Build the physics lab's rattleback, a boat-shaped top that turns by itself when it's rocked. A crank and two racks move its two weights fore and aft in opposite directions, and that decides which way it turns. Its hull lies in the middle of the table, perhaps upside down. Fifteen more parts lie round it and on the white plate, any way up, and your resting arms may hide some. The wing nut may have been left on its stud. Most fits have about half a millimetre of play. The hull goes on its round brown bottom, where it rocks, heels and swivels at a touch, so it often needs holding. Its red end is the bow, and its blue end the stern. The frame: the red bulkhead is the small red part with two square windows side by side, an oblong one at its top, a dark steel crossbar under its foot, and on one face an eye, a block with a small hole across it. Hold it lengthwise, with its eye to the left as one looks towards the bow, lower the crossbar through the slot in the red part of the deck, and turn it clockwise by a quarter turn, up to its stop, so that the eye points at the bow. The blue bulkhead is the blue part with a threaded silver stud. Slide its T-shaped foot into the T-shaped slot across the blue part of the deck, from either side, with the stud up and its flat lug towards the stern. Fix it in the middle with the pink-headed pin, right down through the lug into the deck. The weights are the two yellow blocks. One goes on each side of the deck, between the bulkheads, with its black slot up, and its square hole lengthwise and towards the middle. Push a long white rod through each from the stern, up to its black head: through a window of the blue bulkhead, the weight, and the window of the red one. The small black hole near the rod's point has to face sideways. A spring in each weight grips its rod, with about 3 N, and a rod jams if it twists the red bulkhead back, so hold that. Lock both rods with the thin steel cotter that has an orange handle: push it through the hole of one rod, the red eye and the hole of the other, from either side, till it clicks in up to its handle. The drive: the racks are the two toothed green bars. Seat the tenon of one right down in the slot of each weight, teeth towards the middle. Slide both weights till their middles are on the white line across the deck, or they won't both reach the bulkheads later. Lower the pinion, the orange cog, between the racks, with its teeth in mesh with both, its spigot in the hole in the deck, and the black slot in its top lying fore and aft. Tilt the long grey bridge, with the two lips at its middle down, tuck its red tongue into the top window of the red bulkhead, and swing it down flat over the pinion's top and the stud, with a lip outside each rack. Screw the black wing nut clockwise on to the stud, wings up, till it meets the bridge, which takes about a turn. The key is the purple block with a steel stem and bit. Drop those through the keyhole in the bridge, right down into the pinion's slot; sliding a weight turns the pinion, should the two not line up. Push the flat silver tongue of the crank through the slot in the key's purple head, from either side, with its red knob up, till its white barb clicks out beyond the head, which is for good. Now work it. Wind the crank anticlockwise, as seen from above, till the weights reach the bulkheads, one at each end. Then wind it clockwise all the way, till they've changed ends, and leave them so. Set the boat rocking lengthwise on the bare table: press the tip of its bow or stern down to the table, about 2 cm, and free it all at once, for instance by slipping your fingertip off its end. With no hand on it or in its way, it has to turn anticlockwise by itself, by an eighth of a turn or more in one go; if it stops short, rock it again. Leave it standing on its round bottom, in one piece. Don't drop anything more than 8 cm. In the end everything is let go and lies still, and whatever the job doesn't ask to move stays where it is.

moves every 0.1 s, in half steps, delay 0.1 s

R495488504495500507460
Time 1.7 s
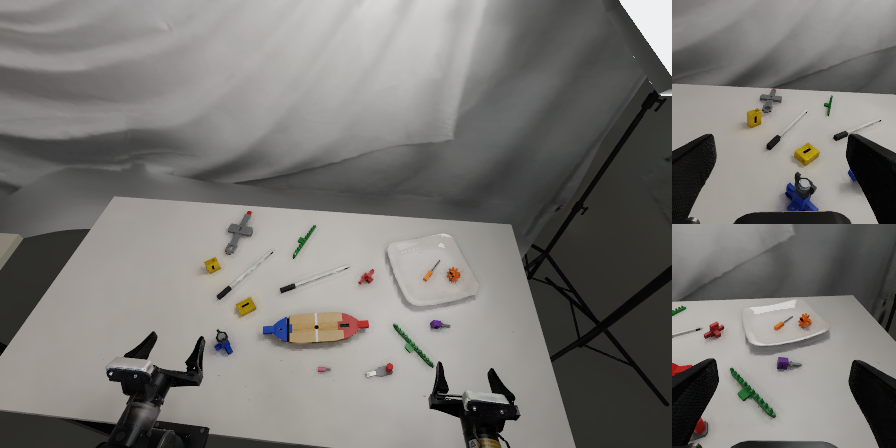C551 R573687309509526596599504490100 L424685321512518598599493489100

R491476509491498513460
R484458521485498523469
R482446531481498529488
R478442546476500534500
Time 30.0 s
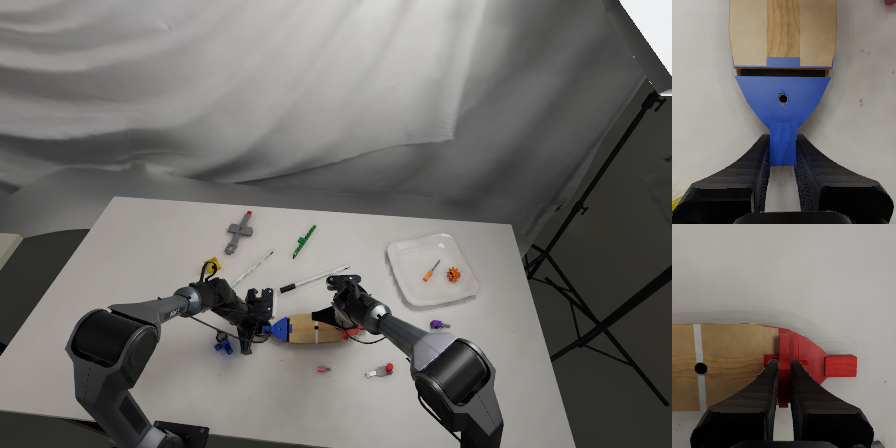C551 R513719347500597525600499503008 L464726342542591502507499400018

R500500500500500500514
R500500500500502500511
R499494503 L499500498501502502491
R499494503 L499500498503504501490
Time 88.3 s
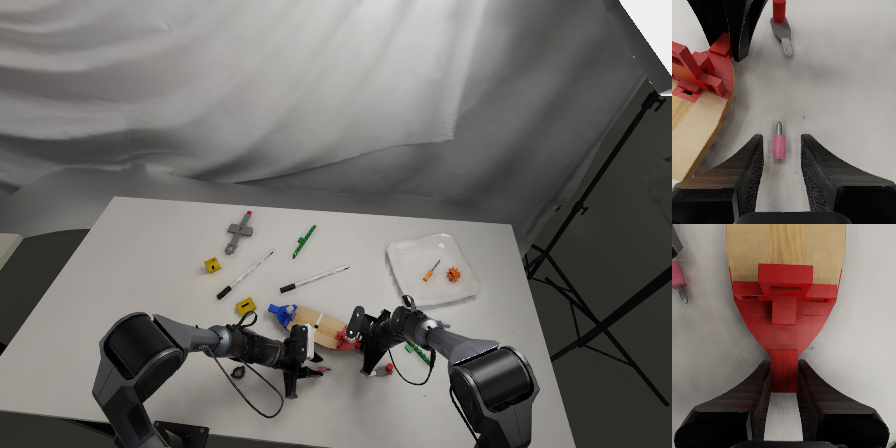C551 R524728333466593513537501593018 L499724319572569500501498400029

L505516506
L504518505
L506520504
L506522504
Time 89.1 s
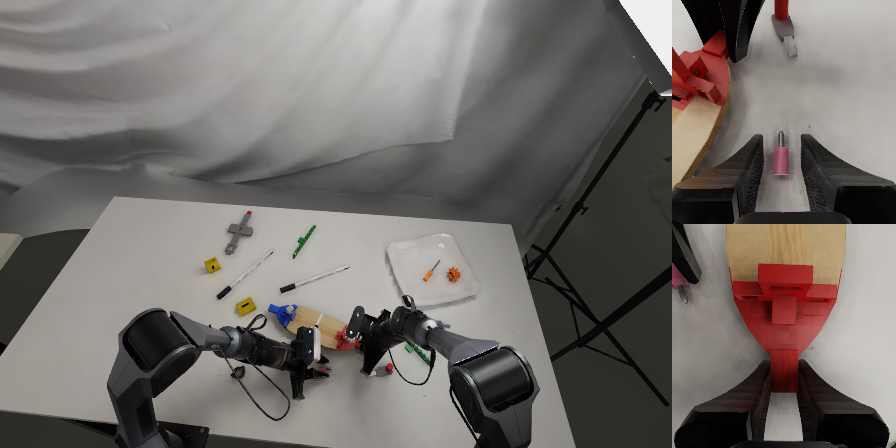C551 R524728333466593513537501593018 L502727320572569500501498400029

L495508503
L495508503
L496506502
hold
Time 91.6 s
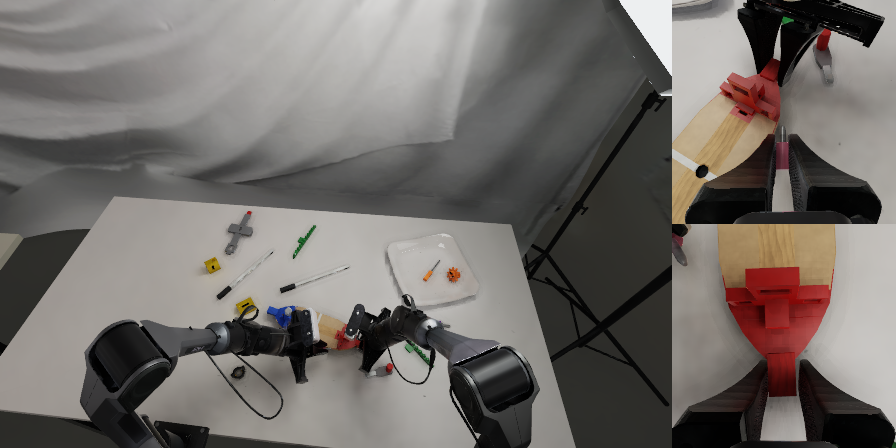C551 R524727334466593515539500592022 L501716329572568515517504402010

R501502493497496499522 L483436566507464488492
R502502495497498499513 L485444556505468488491
R508484494 L479438562505466487491
R513466496 L474430566505462484491
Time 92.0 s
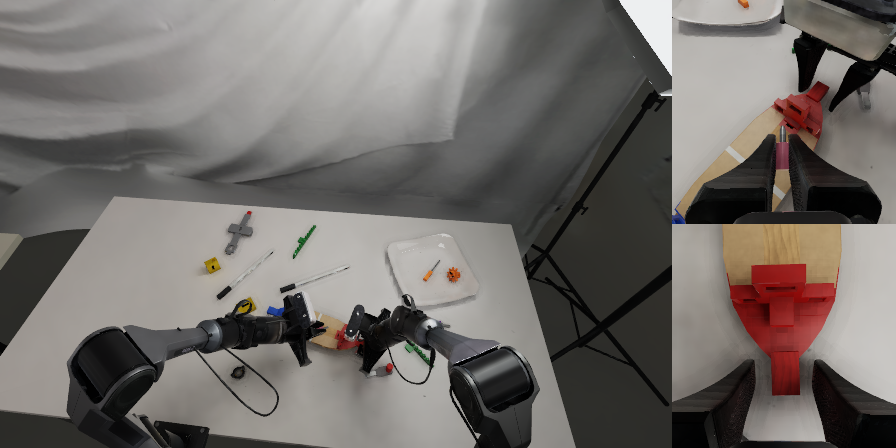C551 R524728334466593513538501592043 L499708339571564530534506406010

R526450503503504496500 L465420570505456482491
R537444511505508493500 L461416570504452480491
R555460531515516486512 L455426567500452482491
R569478546522520480512 L451434564497452481491
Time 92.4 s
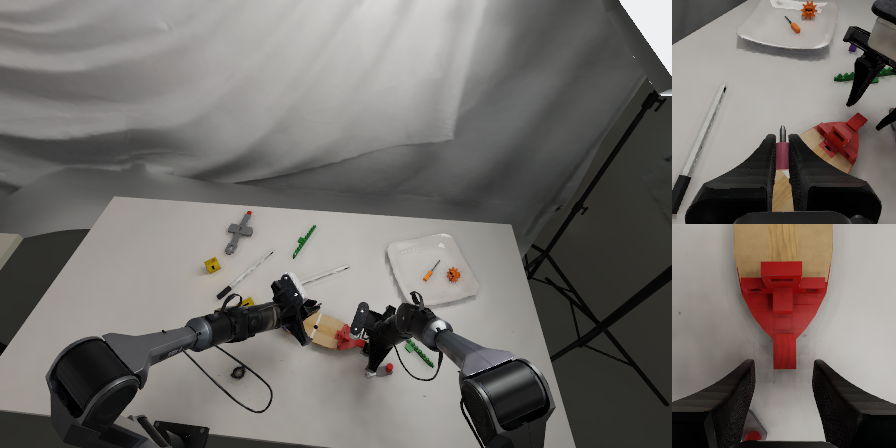C551 R528721333469594514538498593045 L495698349567558547555504416010

R552492539517518485507 L464454544498466487491
R553498550524518486500 L462468541495468489491
R557500557530520483500 L457476544492464488491
R565494568537520484500 L448482548488458488491
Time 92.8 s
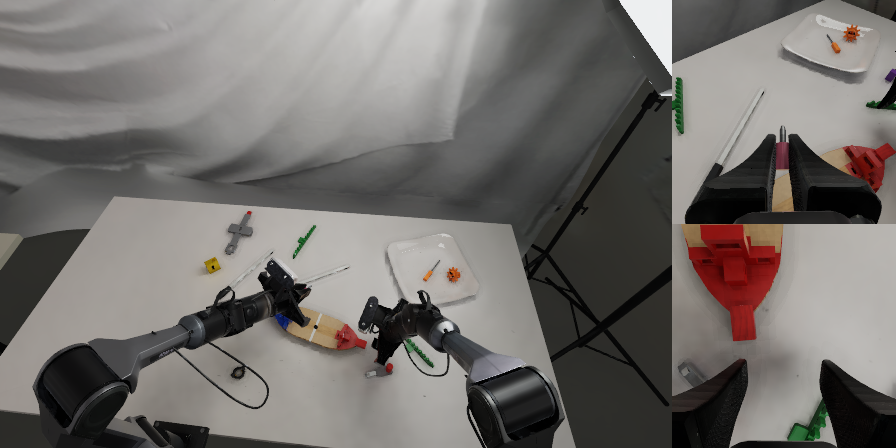C551 R536720339480595525543486589054 L489693357559556558571498429010

R566490575542520486500 L444488550485456487491
R558484576546514493500 L443494543483456488491
R550480576548512499500 L444498541482456486491
R533482566547504510500 L443506534480456487491
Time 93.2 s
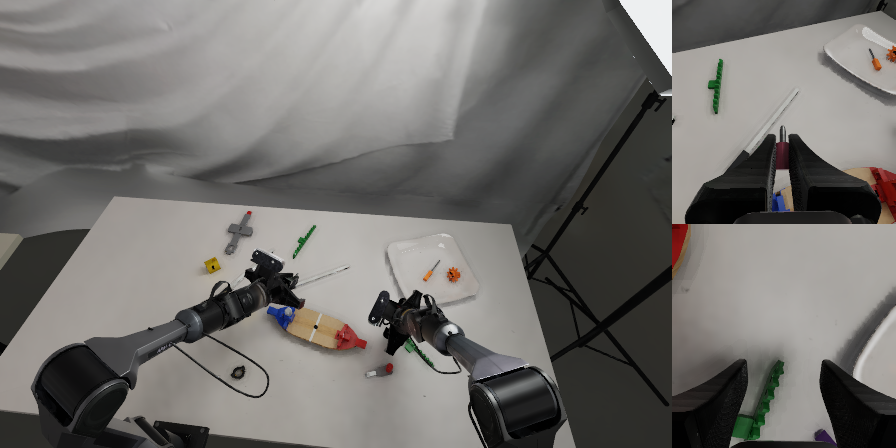C551 R547719349490589545548464580054 L480693364547558566585489449010

R519484557545498518500 L444510532478456486491
R494490534533488531500 L446514526478458486491
R475494512523482538500 L449516523478458486491
R458500487510478542500 L452516517478460486491
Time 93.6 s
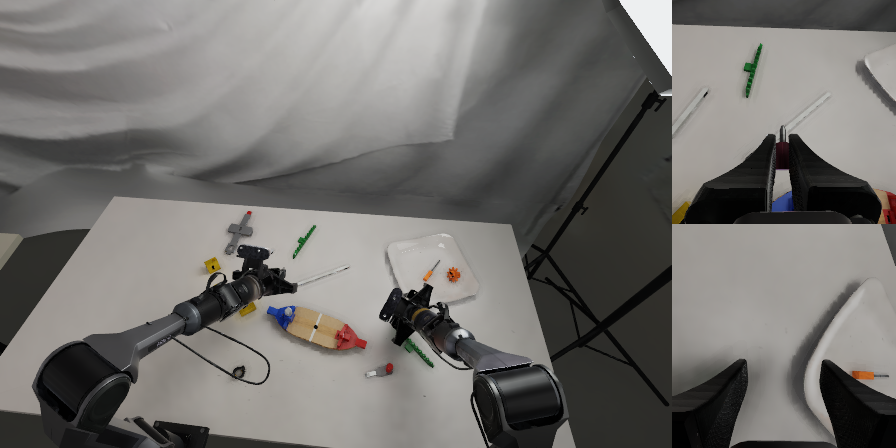C551 R550717358483575563550451571054 L472695369536564568593478472010

R454504474501478538500 L460514513480464487491
R460504473498484532500 L467510510484472490491
R466504472495488527500 L475508508487478491491
R474504475494492523500 L480506505489482492491
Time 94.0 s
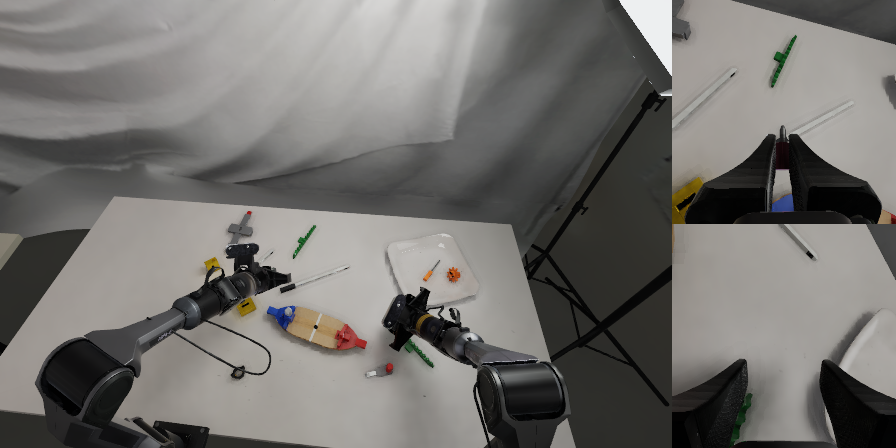C551 R545717355464570562549457576054 L466697370527570566595471492010

R478504477494494519500 L484504503493486495491
R481504480493494517500 L487502504494488496491
R481504480495494516500 L487502504493488495491
R484502481493496517500 L487502504493490495491
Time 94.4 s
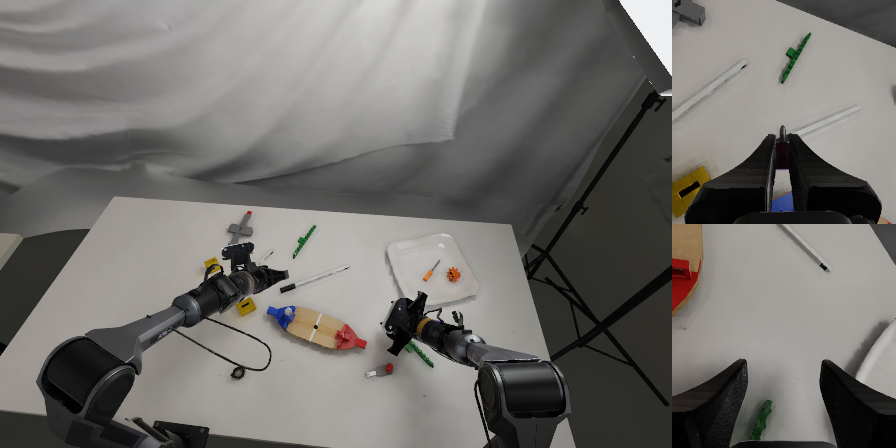C551 R542718352457568559549463579054 L464699371524572565595468501010

R483502479493494517500 L487502504493490495491
R486502485494496514500 L490500503496492497491
R490502489496498511500 L493498504
R494502492497500508500 L495496504
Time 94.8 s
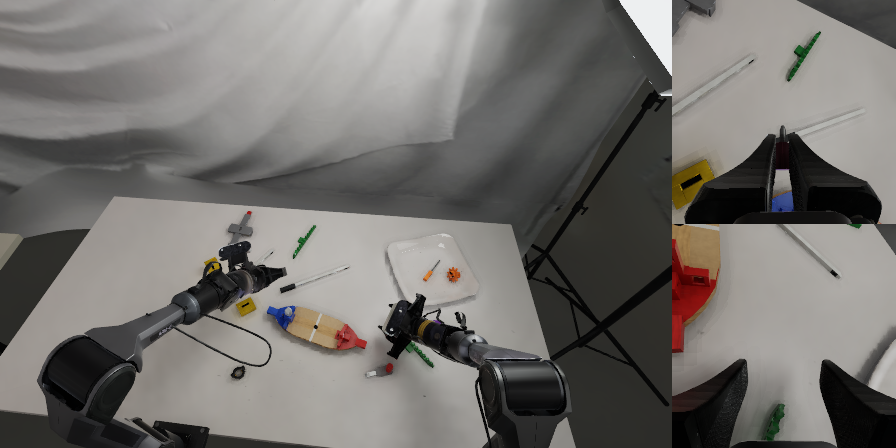C551 R540718350452568556548467581054 L462699371523574563593465507010

R496500495496502506500 L495496504
R496500495498502505500 L497496504
R496500495498502505500 L497496504
R496500497 L497496504
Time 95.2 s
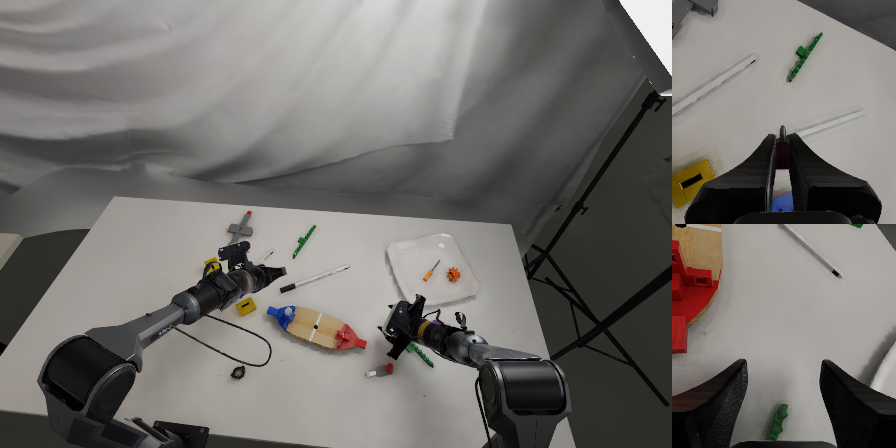C551 R540718349451568555548468581054 L462699371523574563593465508010

L497498504
hold
hold
R489502477493494512500 L490506498490490494491
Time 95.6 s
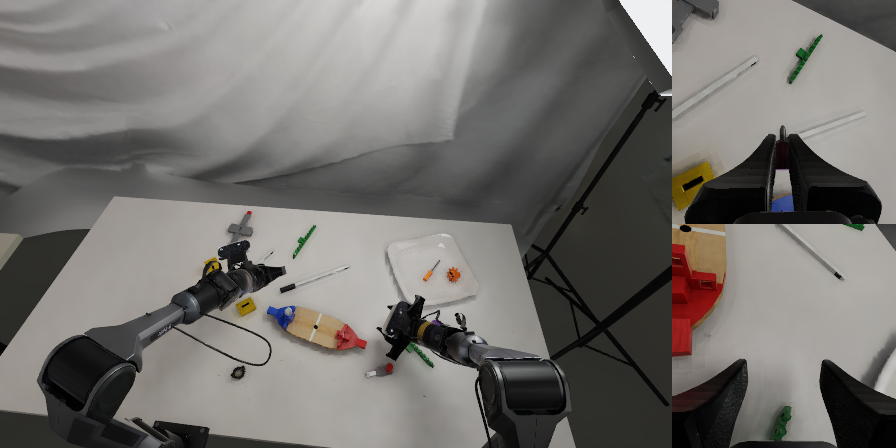C551 R539718349450567555548468582054 L462699371522574564594465507010

R475506454484486521500 L480512496483478488491
R465506433476480528500 L477518494474470484491
R461506421471476528500 L477522489471468481491
R464504417468476527500 L482522486470466479491
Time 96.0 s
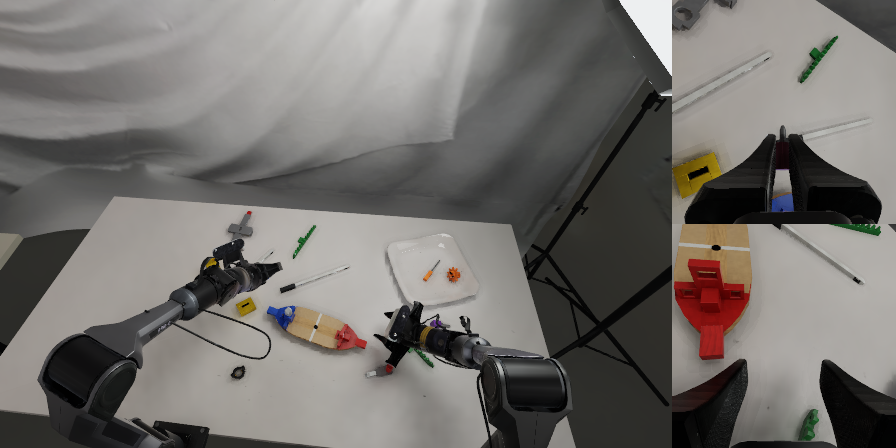C551 R536718342440565547547481586054 L459700371519578560590462521010

R468504416468478527500 L488520484471466477491
R480502441478484518500 L493518481471468477491
R490502467488490508500 L495516480470470475491
R496502487496496502500 L501514479469470473491
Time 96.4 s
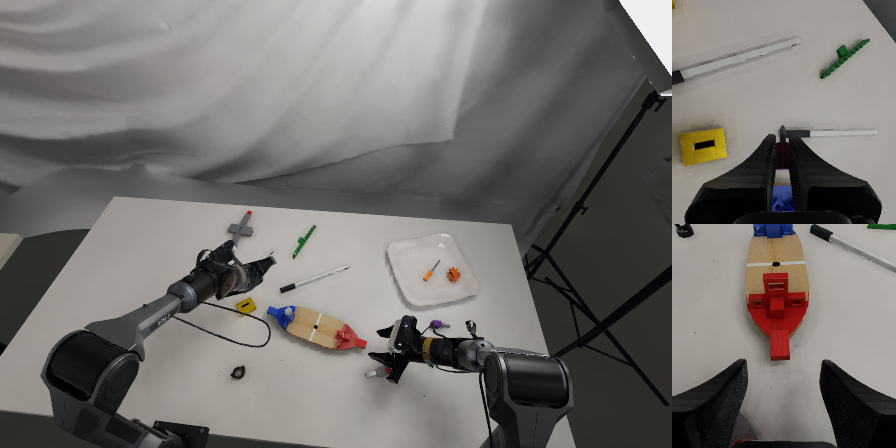C551 R532718331428562531540500592054 L456703369519584550579457543010

R499502494 L506512479469470473491
R500502496 L511512477467472474491
L513512476466474472491
L518514473464476473491
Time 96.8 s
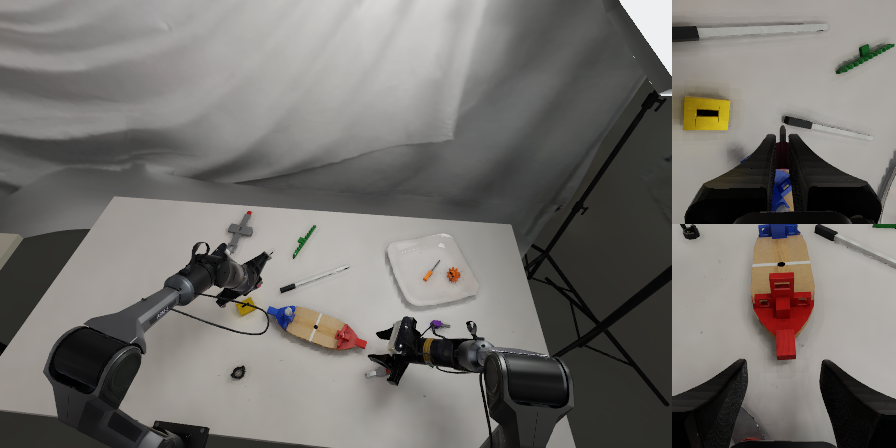C551 R531719331427561530539501592054 L456705366523589539565456562010

L522516472464476473491
L525518470463478474491
L527520469463478474491
L530516470462480472491
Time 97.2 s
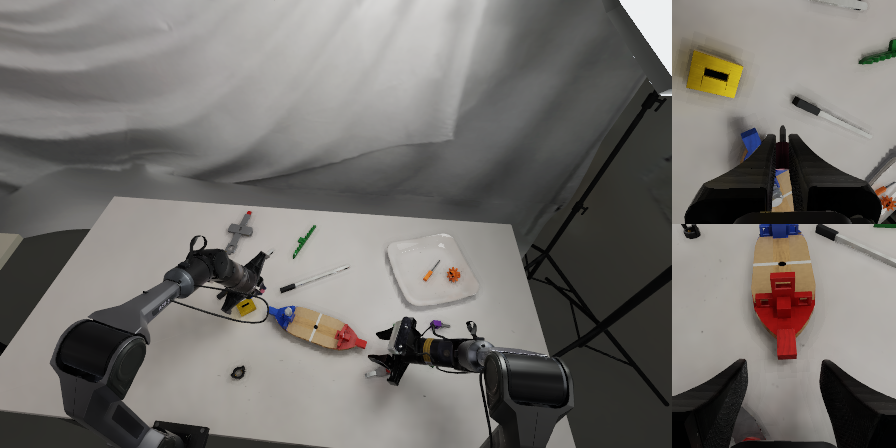C551 R531719330427562530539501592054 L459707362531592526550461578010

L532514469462480472491
L533508473463480469491
L536504473463480469491
L537498475463482469491
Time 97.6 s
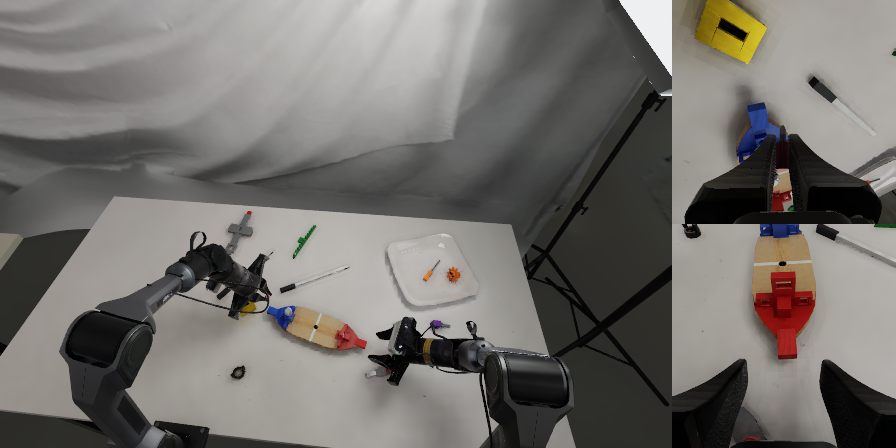C551 R531719330427562530539501592054 L463710359542590512535471589010

L540494476463482469491
L538490481465484470491
L534488483469486473491
L530488488474488475491
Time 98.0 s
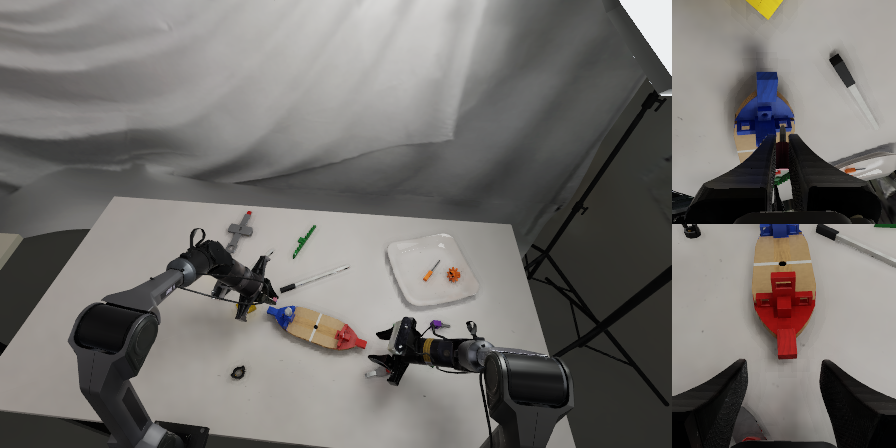C551 R531719330427562530539501592054 L468709356554584501523484596010

L526488489478490477491
L524486490479490479491
L523484493480490481491
L523484493480492481491
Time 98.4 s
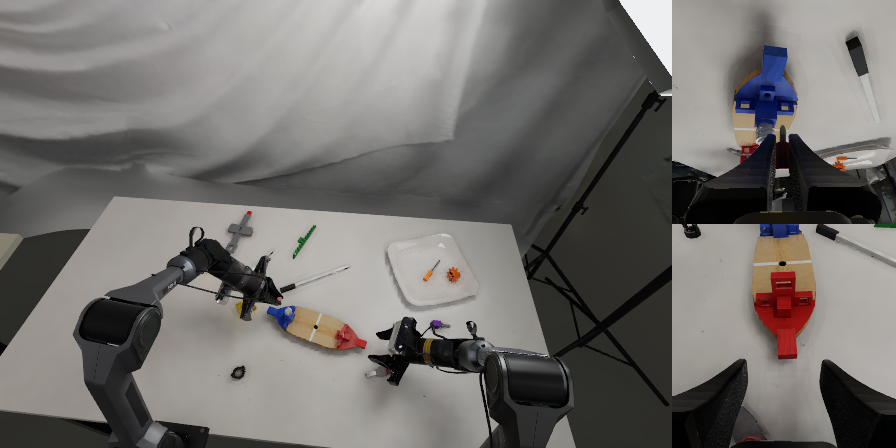C551 R531719330427562530539501592054 L471708355563578495516493599010

L517488494486494485491
L513492494491496491491
L508494494495498494491
L505496493496500495491
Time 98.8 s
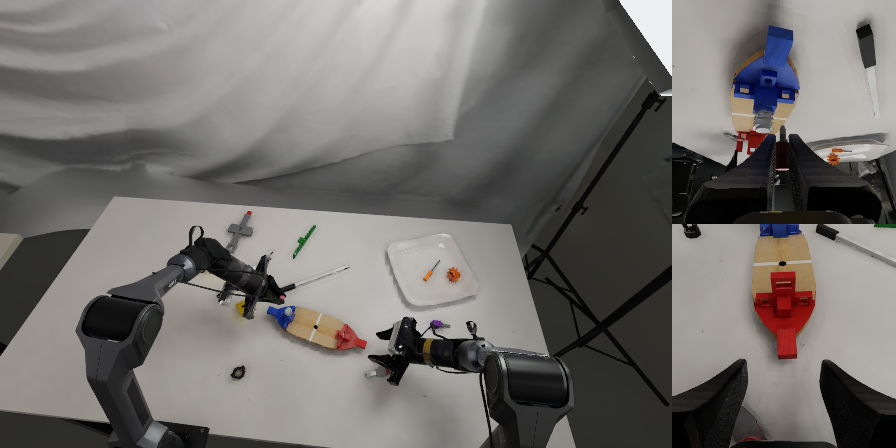C551 R531719330427562530539501592054 L473707355567574493512498599010

L505496493
L505498493
L505498496
L503500496
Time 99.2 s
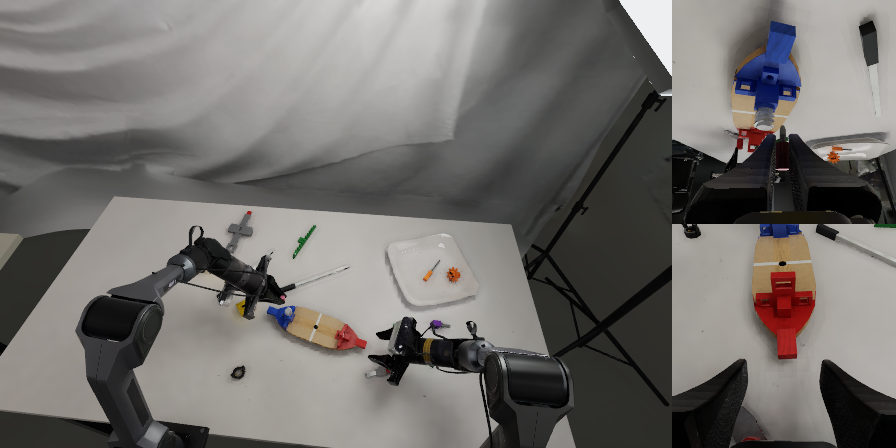C551 R531719330427562530539501592054 L473706355568573493512499599010

hold
hold
hold
R491506504499496498489 L499510498
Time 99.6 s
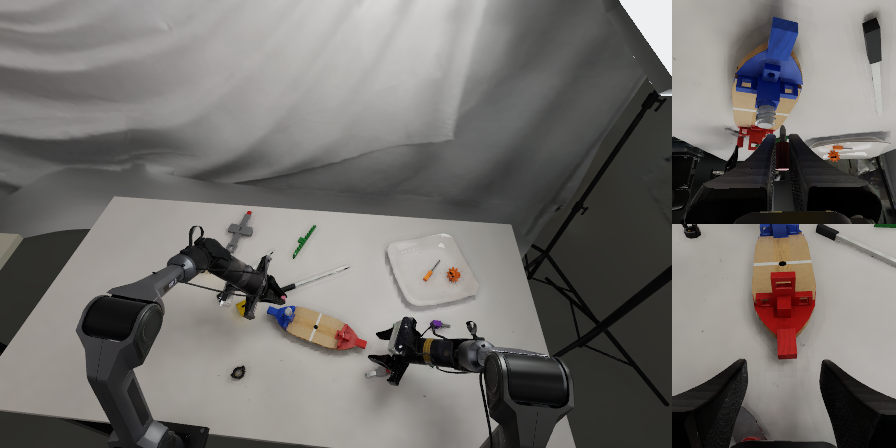C551 R531719330427562530539501592054 L474706355569572492512500599010

R483514511500494496489 L498518496500498500491
R477518516499492494493 L498524496
R475520521500492491500 L496528497500496500491
R477522522501496493500 L496528502
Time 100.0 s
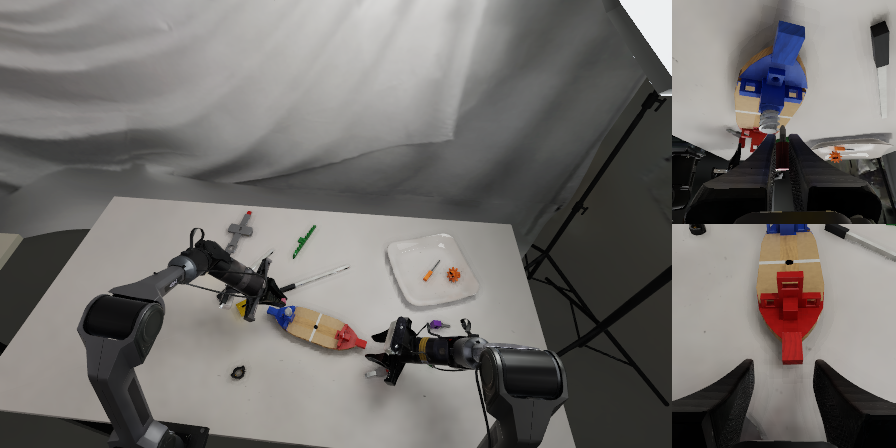C551 R529721331426563526535502594044 L474708354569572491512501599010

R479522521502500495500 L495528503502496499491
R486516518 L496522502
R489514519505502496500 L496520502
R489512519505502496500 L496518502503496501491
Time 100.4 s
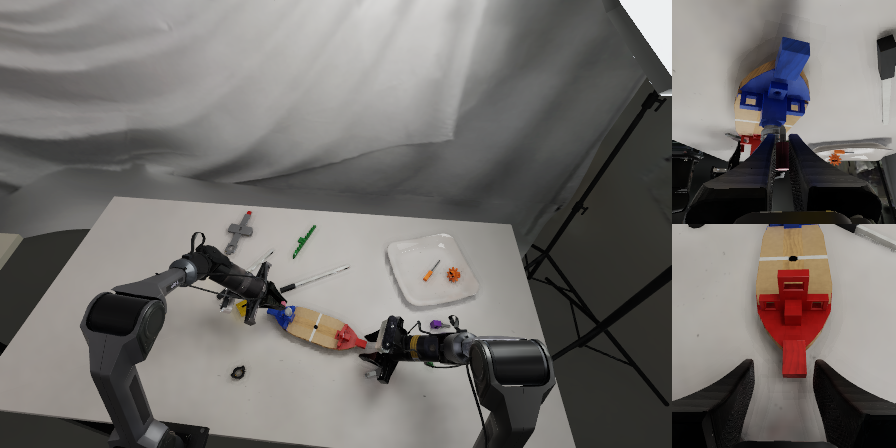C551 R525724332427564524533503594044 L474711353570571492511501599010

R489512519 L496518502
R491510518 L496516502
R495506516 L496518502500496500491
R498504514 L496520502
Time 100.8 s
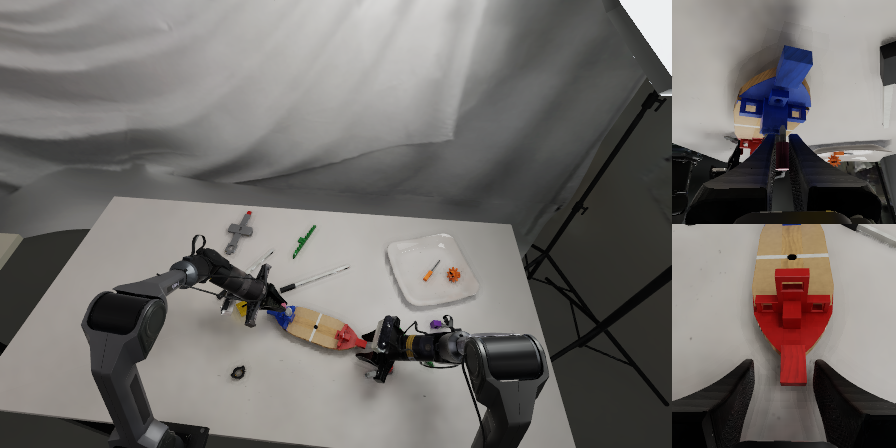C551 R524725332427564524533503594044 L474713353571571493510500599010

R500502513 L494522501
R502502513 L496516502
R502502513 L496512502
R501502511 L496508502
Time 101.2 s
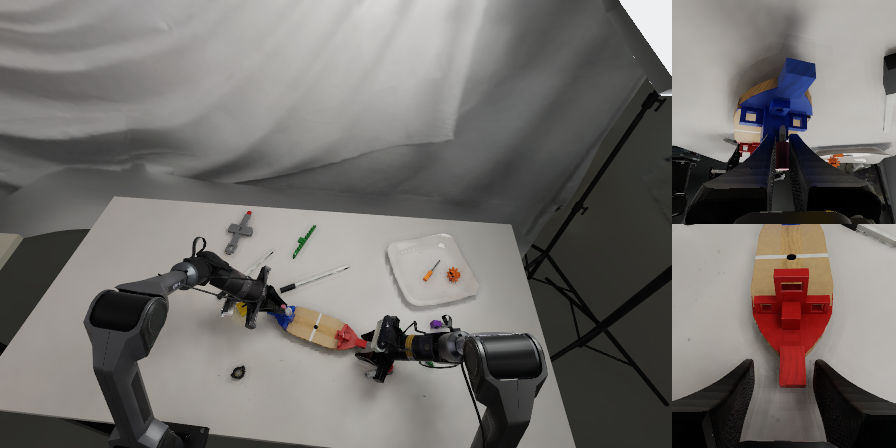C551 R523726333427564524534502594044 L473715353571570493509501600010

R500502509 L496506502
R501500506 L496506502
L496506502
L496506502
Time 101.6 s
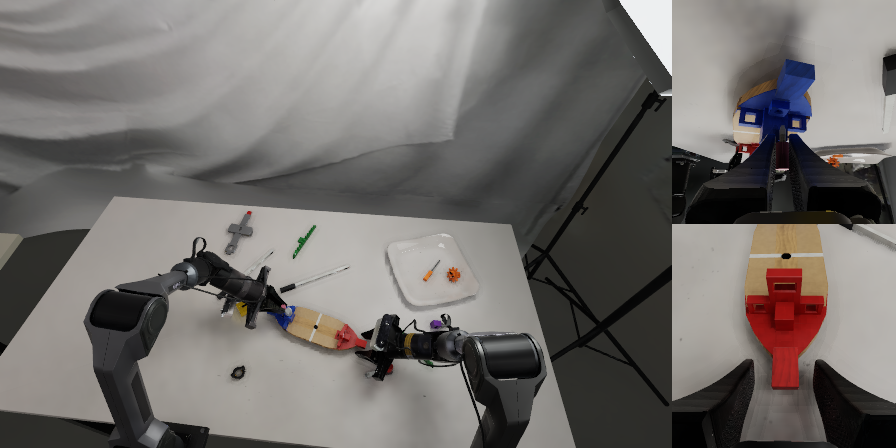C551 R524726334428565526534501594044 L473715353571570493509500600010

L498504501
hold
hold
hold
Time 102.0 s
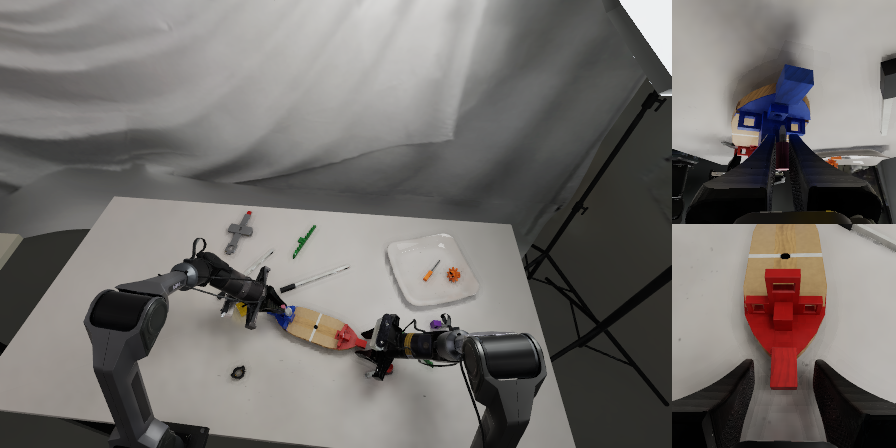C551 R524726334428565526534500594044 L473716353571571494508500600010

R499500498500500500462
R499500498500500500462
R500500500500500500476
R500500500500500500489
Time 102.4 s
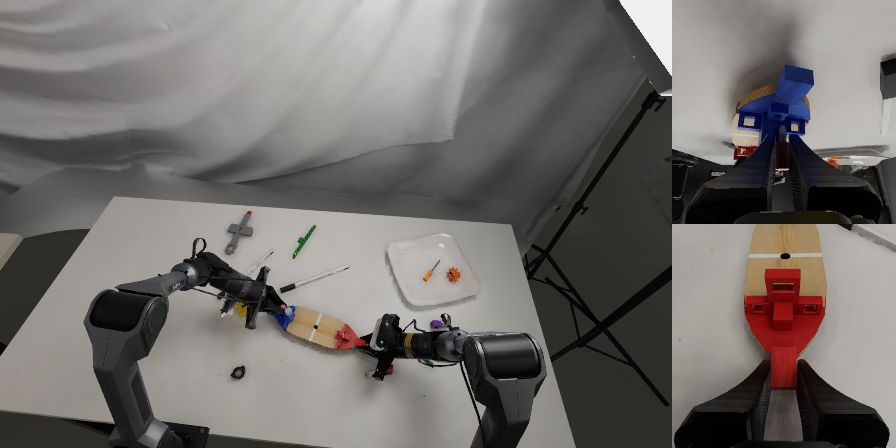C551 R524726334428565526534500594018 L473716353571571494508500600010

R500500500500500500489
R500500500500500500489
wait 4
L498502496504500500491
L494506492508502498491
L495504494508502498491
L497496499506500499491
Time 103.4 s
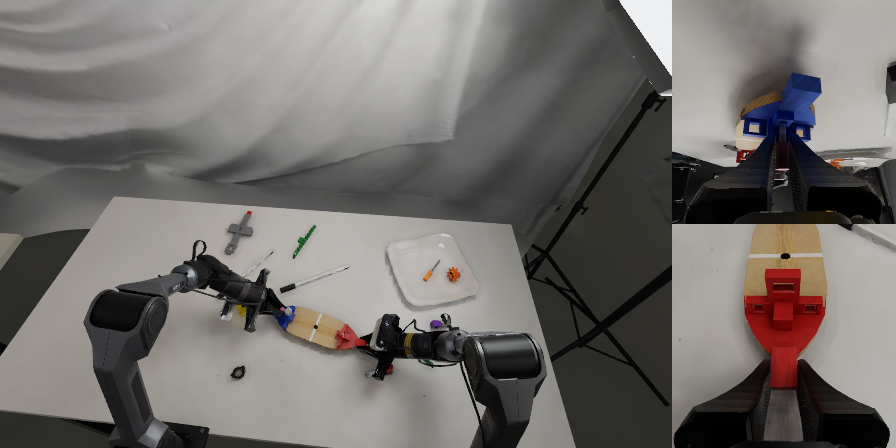C551 R524726334428565526534500594018 L472717352571571494509499600010

L500492504
L500492504
L499490503
L499490503
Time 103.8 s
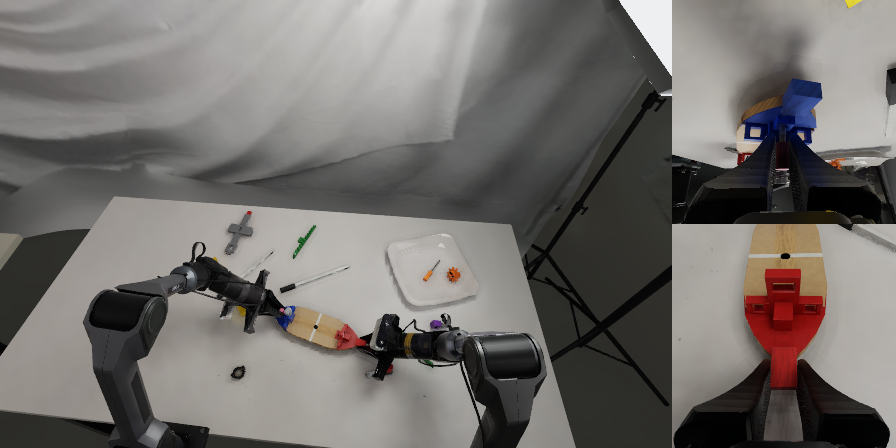C551 R524726334428565526534500594018 L472718352571571495510498599010

L501492502
L501494502
hold
hold
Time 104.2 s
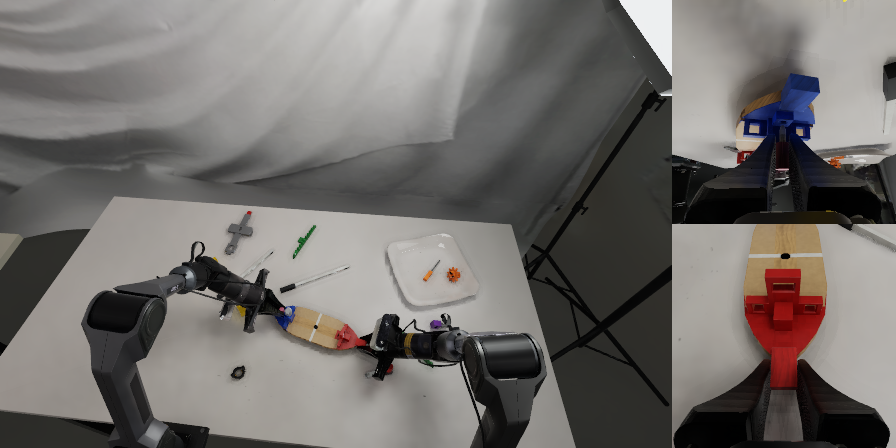C551 R524726334428565526534500594018 L472717352571571496510496599010

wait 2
L504500500
L509500500
L507500501
L506500499
L504500500
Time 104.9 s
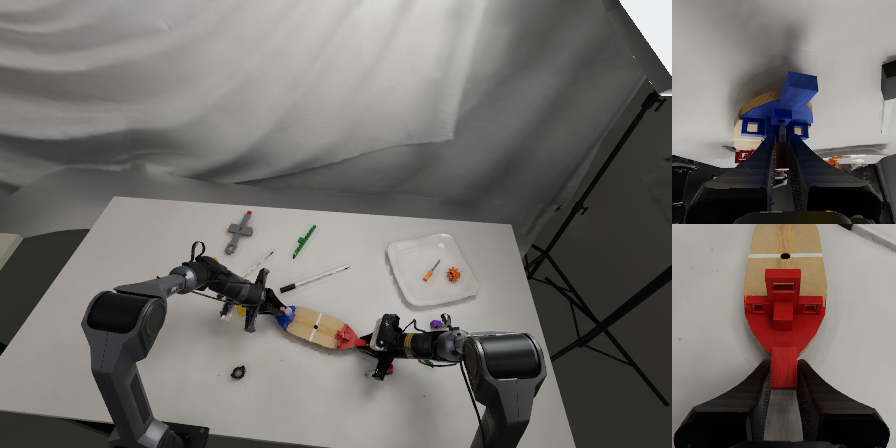C551 R524726334428565526534500594018 L472717353571571496509497600010

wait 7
L496500500499502498491
L493502499
L494504501
L496506500
L496506500
L495508498
L495508498
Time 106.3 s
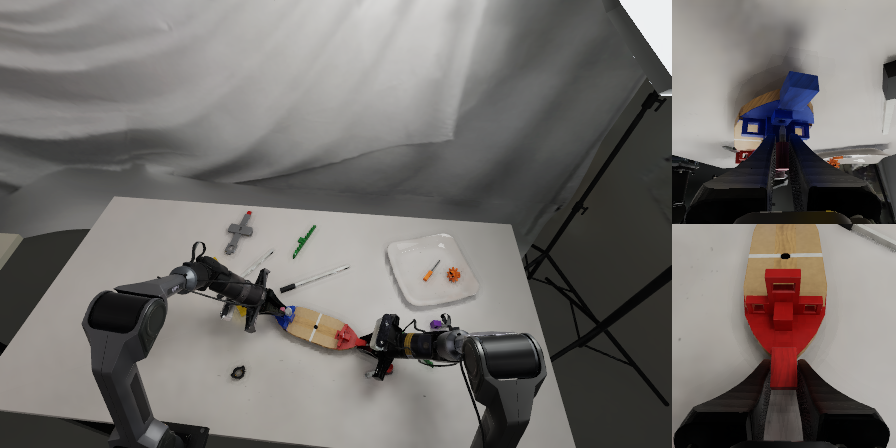C551 R524726334428565526534500594018 L473717352571571496509496600010

L496508497
L496510497
L496510495
L496516497
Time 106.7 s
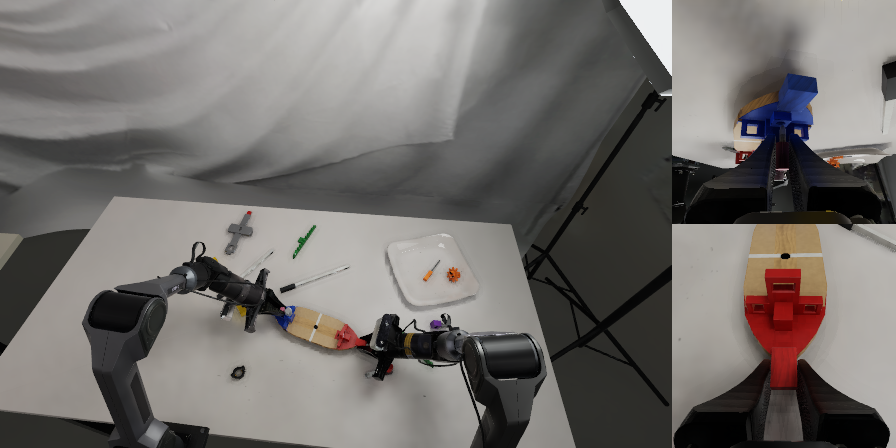C551 R524726334428565526534500594018 L473717353571570496509496599010

L498520496
L498524496
L498528496
L497528495
